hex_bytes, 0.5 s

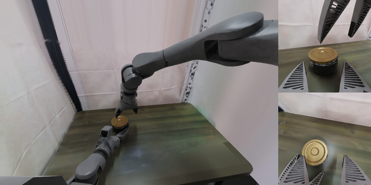R -80 458 563, -14 91 39, 93 -1 36, 118. L -133 537 523, 13 30 94, 99 -1 -14, 118. Base. Camera 582, 0 47 88, 100 0 0

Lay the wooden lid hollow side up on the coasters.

82C7F87DB80281580A00180D8046F48067F9804000800800800
